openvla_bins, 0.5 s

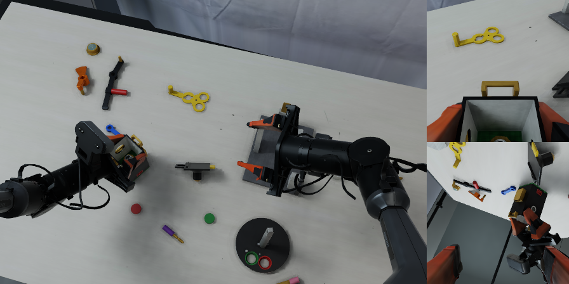R 71 7 771, -77 -13 62, -23 97 -9, 70. L -181 15 889, 60 -35 72, 72 63 -29, 58. Camera 895, 0 -42 -91

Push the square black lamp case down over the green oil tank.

128 128 128 128 128 128 175 125 133 132 124 125 128 44
